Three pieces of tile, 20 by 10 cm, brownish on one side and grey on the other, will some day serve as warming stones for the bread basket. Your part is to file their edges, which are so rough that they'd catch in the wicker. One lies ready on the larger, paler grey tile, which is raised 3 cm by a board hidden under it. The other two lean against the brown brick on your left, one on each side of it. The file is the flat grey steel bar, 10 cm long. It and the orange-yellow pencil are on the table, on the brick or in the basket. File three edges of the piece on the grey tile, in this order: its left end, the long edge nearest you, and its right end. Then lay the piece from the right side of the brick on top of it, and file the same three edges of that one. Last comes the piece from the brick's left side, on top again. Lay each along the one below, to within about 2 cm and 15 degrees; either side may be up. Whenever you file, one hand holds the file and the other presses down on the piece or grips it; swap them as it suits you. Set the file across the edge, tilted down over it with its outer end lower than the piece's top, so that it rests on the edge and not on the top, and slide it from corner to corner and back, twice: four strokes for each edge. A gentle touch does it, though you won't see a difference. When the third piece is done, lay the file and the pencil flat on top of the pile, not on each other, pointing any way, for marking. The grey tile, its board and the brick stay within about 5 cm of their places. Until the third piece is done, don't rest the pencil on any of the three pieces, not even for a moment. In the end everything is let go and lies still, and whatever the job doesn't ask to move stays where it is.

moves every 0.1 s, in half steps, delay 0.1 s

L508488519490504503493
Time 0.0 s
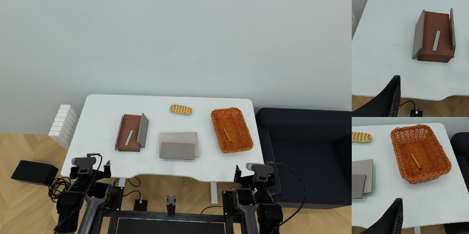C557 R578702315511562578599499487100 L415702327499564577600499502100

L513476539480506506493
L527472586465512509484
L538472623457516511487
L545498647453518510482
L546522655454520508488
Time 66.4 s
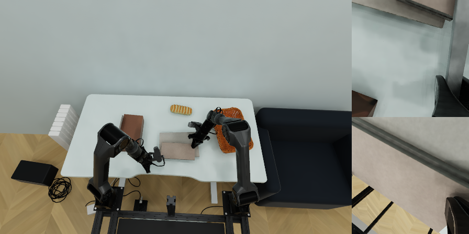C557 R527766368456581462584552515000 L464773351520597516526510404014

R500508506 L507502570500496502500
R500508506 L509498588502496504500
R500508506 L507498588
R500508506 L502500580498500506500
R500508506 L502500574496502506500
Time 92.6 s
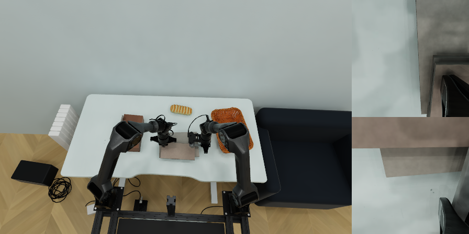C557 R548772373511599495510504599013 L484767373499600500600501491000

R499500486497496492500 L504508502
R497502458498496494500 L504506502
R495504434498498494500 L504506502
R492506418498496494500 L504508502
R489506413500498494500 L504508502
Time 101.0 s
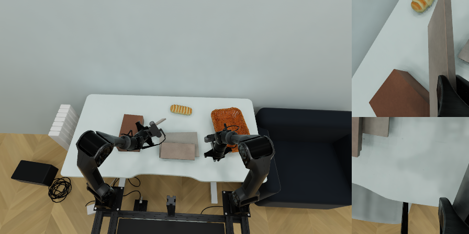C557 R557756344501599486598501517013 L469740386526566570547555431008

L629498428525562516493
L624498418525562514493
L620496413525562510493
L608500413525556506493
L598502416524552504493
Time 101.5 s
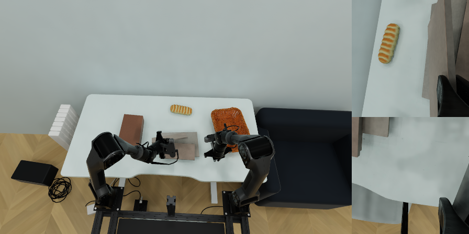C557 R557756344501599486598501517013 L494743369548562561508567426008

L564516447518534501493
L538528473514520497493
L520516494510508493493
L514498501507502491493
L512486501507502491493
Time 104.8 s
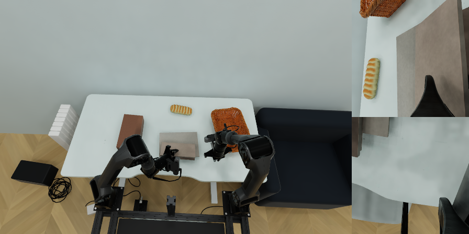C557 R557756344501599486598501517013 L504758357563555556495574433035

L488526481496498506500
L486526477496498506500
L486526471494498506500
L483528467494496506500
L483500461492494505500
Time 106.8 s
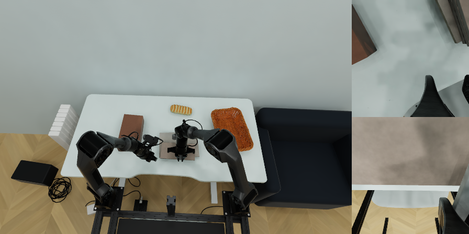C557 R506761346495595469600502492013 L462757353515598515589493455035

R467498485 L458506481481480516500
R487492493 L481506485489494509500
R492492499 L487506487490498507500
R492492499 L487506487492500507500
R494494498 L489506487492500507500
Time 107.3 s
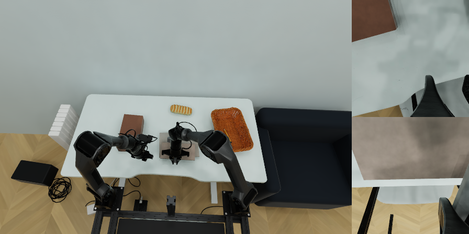C557 R501762343495594467599501489013 L456757352508599510594495468035

R496496498 L491506489492500505500
L493504492494500504500
L496504494
L498504496
L498504498
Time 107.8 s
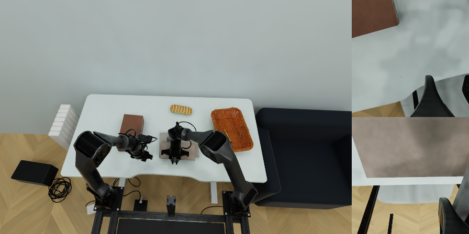C557 R500761343496594466599501490013 L455757351506599508595497468035

L498504498
hold
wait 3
R502516498
R504534494
R502540496
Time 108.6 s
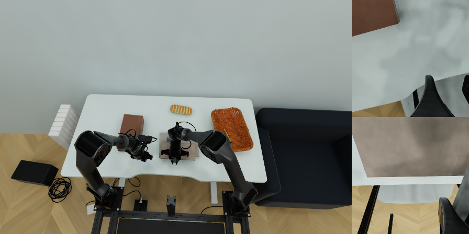C557 R500762343495594466599501490013 L455757351506600507595497468035

R504544496
R504530496500500498519
R506520496500498498519
R506512498500498500511
R506512498
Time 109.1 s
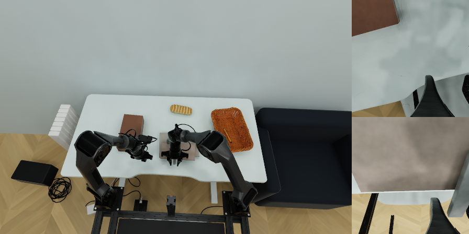C557 R500766343495594466599501489031 L455757351506600507595497468035

R506512498
R506512500
R506478504502500500500
R505442510
R533430532499494510500
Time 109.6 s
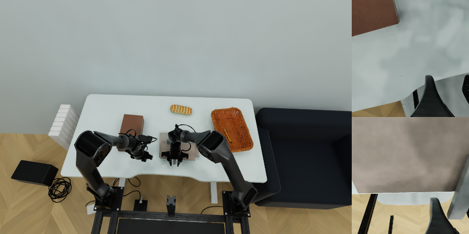C557 R500766342495594466599501489031 L455757351506600507595497468035

R562430551493488519500
R600444577491480535500 L535502505500496500500
R625454583489476545500 L567504509498492502500
R637470580498472556500 L619504509500484502500
R640484575507470564500 L653504504504478502500
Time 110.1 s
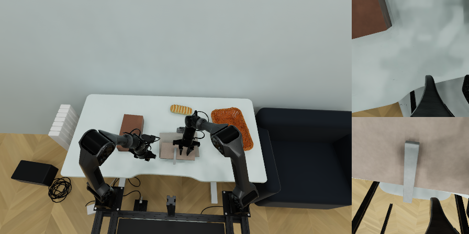C557 R516756356480590461598521498031 L462758352505600507595497470035

R617490559514474557500 L672504489506472502500
R594494545520478547500 L672502473508470499500
R552498520512486527500 L642500465508472499500
R520498502503492514500 L612500463508476497500
R502498494498496506500 L562500477504486500500
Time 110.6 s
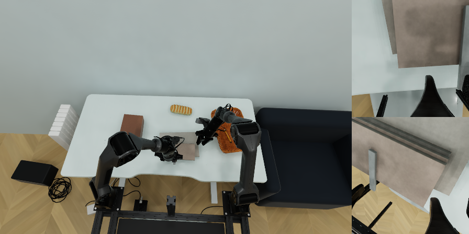C557 R537755368457584466586549514031 L494760349503599513599499486035

R499496492 L527498488502492500500
R499496492 L508498495
R499498492 L504496498
R499498492 L504496498
R500498496 L504496498
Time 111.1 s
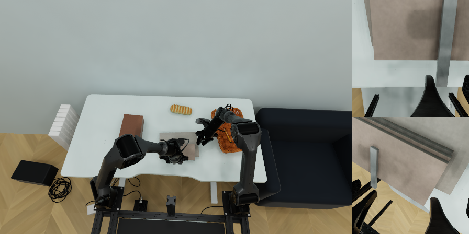C557 R537755367456583465585551515031 L499760347502599514600499491035

L504496500
L504498500
hold
hold
hold
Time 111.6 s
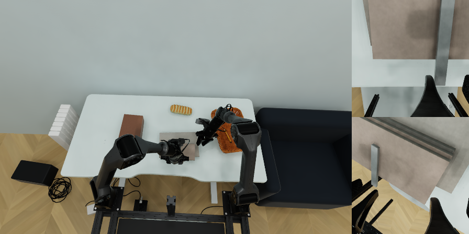C557 R537755367456583465585551515031 L500760347502599514600499491035

hold
L496522500500502500495
L492544499500504502495
L494554498500502502494
L492554499
L494536498
L494520498
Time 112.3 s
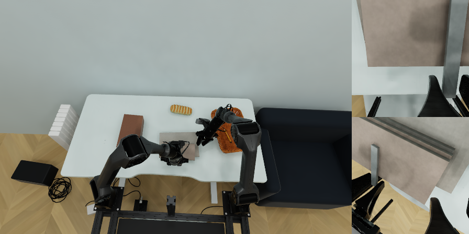C557 R537755367456583465585551515031 L499767347500599515599501490028

L494510498498500500494
L494506498498500500494
L492506499498500500489
L492506499498500500489
L494506500498500500490
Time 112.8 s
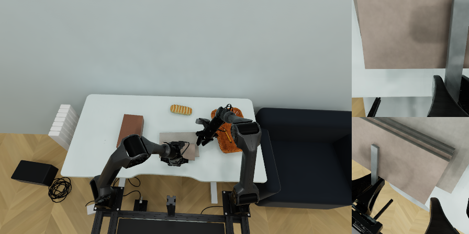C557 R537755367456583465585551515031 L499768347501599515599501489016

L496504500500500500493
L496504498500500500495
L496504498500500500495
L498474502500500498504
L500444504
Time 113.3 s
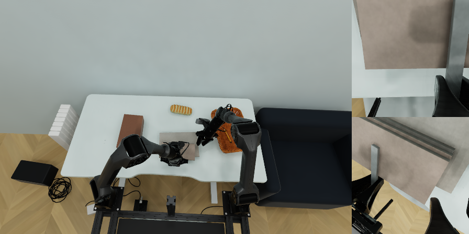C557 R537755367456583465585551515031 L499768346501599515599500489014

R476504504500500500494 L479442512496518504500
R452508508500498500494 L463446519492536507500
R438522509500500500489 L446462524487558507500
R433534509502500500489 L436472523483572507500
R457542511504502500489 L435478521482580503500
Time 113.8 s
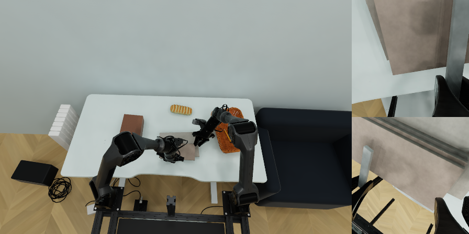C557 R531757367456582463584552515019 L492762350501600508595502467014

R479544512504502500491 L439478517482584499500
R493538513504502498493 L443482514483584493500
R497532512504502498495 L445484512483584489500
R497520514 L449488510485582483500
R497510514506500500500 L450490508486582479500
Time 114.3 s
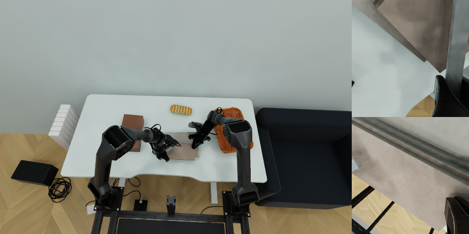C557 R528763366456581462584552513000 L478761353503600492561492421014

R497510512506500500500 L454496508488582475500
R497510512506500500500 L456500507492580473500
R497510512 L458502507496578470500
R497510512 L458506505498578468500
R497510512 L470508506502564472500
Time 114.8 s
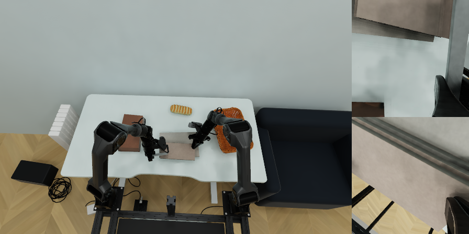C557 R528763366456581462584552514000 L467763355513597480508478403014

R497508510 L483510507504550476500
R499508510 L494516506503528484500
R499508510 L502520504501516492500
R499508510 L506514502500506496500
R499508508 L506504502
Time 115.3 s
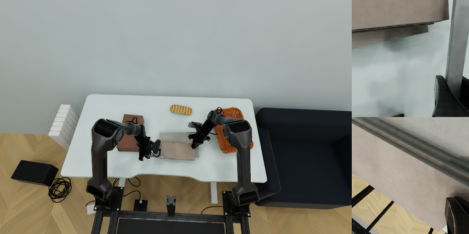C557 R527764366456581462584552514000 L463767356519595476478481404014

R499508508 L506498502
R501508510 L506496502
R501508510 L506496502
R501508510 L506494502
R499508508 L506494502
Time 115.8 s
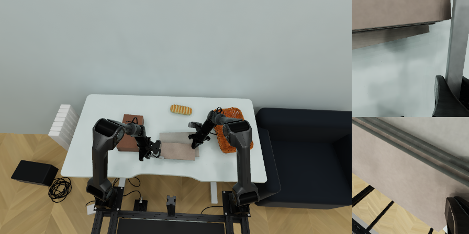C557 R527764366456581462584553514000 L464767356519595476478480404014

R499508508 L504496502
R499508508 L504496502
R501508510 L504496502
R501508510
R501508510
R499508508
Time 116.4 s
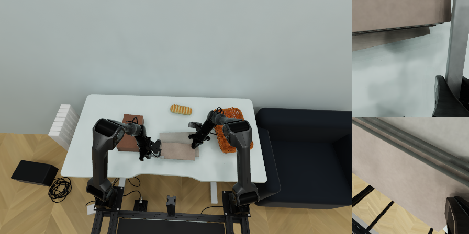C557 R527764366456581462584553514000 L464767356520595476478480404014

R499508508
R499508508 L500510500
R501508510 L500520500
R501508510 L500528502
R501508510 L500532506
R499508508 L501522518
R499508508 L500512528504500502500
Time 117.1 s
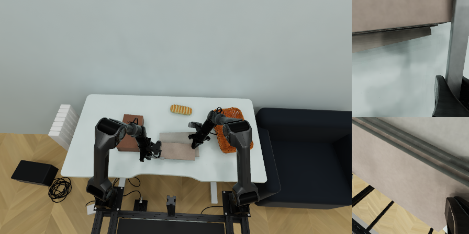C557 R527764366456581462584553514000 L464770355520595474477479405014

R499508508 L502510548504498504500
R501508510 L501508568506498506500
R501508510 L500506584504498506500
R501508508 L499504588503498508500
R499508508 L496504583503498508500
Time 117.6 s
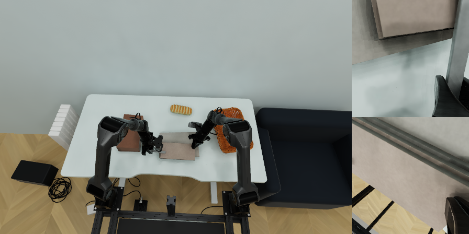C557 R527764366456581462584553514000 L466771367519595476476481405014

R499508508 L496502575501500508500
R501508508 L494502555501500508500
R501508510 L493502539501500508500
R501508508 L495502508500502506500
R501508508 L495502484500502506500
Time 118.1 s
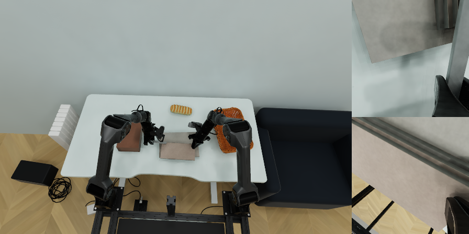C557 R527764366456581462584553514000 L467771380516596478478481404014

R499508508 L493502458
R499508508 L491504436
R501508508 L490506417502504506500
R501508510 L491504410502504506500
R501508510 L493504414
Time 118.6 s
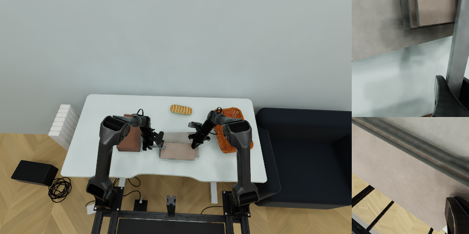C557 R527764366456581462584553514000 L465771369513596477477480405014

R499508508 L494504420502502504500
R499508508 L495502440504500504500
R501508510 L497502458504500506500
R501508510 L497502488
R501508508 L497504512502498504500
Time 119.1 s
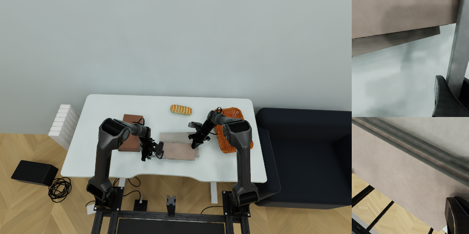C557 R527764366456581462584553514000 L464771356510597477477480405014

R499508508 L497502538
R499508508 L499502560502500504500
R501508508 L498502576502502506500
R501508510 L497502585503502508500
R501508510 L496502583501502508500
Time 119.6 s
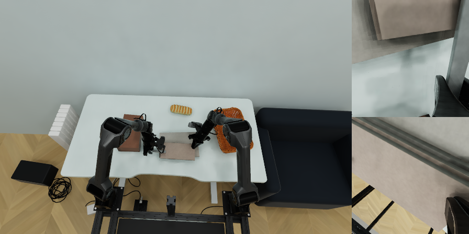C557 R527764366456581462584553514000 L466771366509597479478481404013

R501508508 L496502577501500508500
R499508508 L494502557501500508500
R499508508 L495502540501502508500
R501508508 L495500510500502506500
R501508510 L495500486500504506500
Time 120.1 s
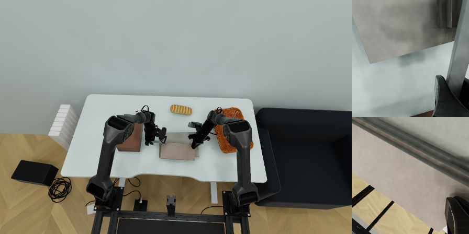C557 R527764366456581462584553514000 L467771380505598479478481404013

R501508510 L493502458500502506500
R501508508 L491502436502502506500
R499508508 L490504419502504504500
R499508508 L491504412504504504500
R501508508 L492504416504504504500
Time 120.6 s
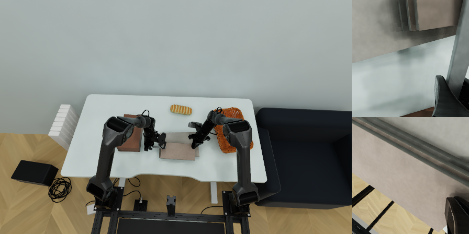C557 R527764366456581462584553514000 L465771369502598478478479405014

R501508510 L494502422504502504500
R501508508 L496502442504502504500
R501508508 L495500460504502504500
R501508508 L498480476504498504500
R501508510 L499462486504496504500
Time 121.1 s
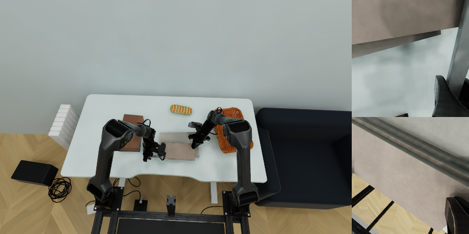C557 R527764366456581462584553514000 L464771356500598479479479405014

R499508508 L511466481506468504500
R499508508 L520478468508442503500
R501508508 L527490456508416503500
R501508510 L534494453510400501500
R501508508 L537494455508392499500
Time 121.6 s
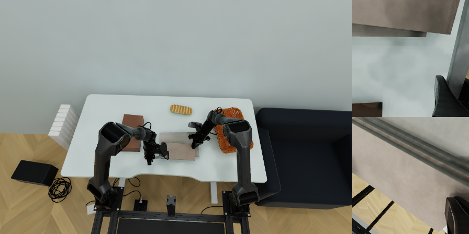C557 R527764366456581462584553514000 L467766350502599483512483402014

R501508508 L535492455508390499500
R501508508 L529492458506390498500
R499508508 L525494460504390498500
R499508508 L516502471504412496500
R501508510 L511508481504432498500
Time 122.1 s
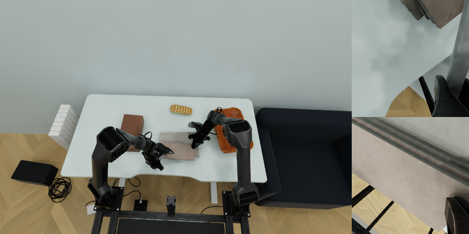C557 R527764366456581462584553514000 L472765340509599490576487437014

R501508510 L506516494506462498500
R501508508 L504524502506482500500
R499508508 L502520504506494500500
R501508508 L500514500
R501508508 L498508500
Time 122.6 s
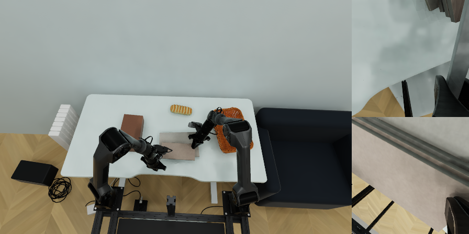C557 R527764366456581462584553514000 L474768339510599495589488455013

R501508508 L498506498
R499508508 L498506498
R501508508 L496506498
R501508508 L496506498
R501508508 L498504500
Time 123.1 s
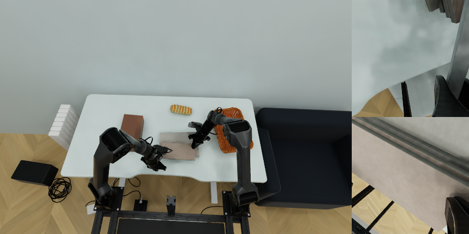C557 R527764366456581462584553514000 L474768339511599496589489456013

R501508508
R501508508
R501508508
R499508508
R499508508
R501508508 L498510498
R501508510 L498520498502502502500
R501508510 L498526500504504502500
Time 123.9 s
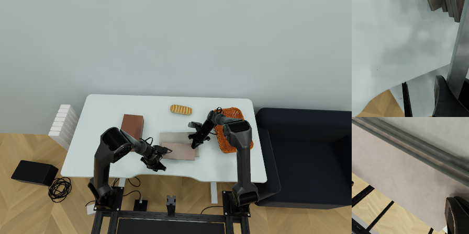C557 R527764366456581462584553514000 L473769339510599496589489455013

R501508508 L500526502506504500500
R499508508 L512516503
R499508508 L524508502
R501508508 L550504498
R501508510 L574500494
